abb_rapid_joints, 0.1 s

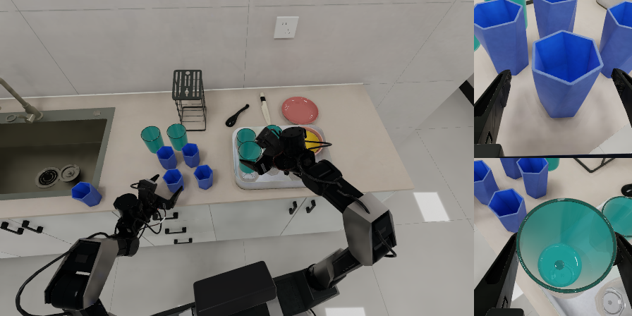R joints 16 94 -79 16 19 -12, 387 -176 208, 69 55 -47, 63 -78 0, 73. L joints -22 111 -41 -58 -18 7, 418 107 80, 72 -65 -24, -67 -74 -1, 95. Camera -3 -3 869, 49 -16 -85, -28 -96 2
T_ROB_R: MoveAbsJ [15.9,93.8,-78.8,15.9,18.8,-12.4], vmax, fine, tool0;
T_ROB_R: g_MoveTo 72.7;
T_ROB_L: MoveAbsJ [-21.7,111.2,-40.8,-57.6,-18.1,6.6], vmax, fine, tool0;
T_ROB_L: g_MoveTo 95.1;

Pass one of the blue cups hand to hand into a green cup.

T_ROB_R: MoveAbsJ [14.9,92.8,-67.7,5.6,19.1,-12.7], vmax, fine, tool0;
T_ROB_R: g_MoveTo 31.6;
T_ROB_L: MoveAbsJ [-22.5,116.0,-41.4,-61.6,-17.6,6.3], vmax, fine, tool0;
T_ROB_L: g_MoveTo 95.8;
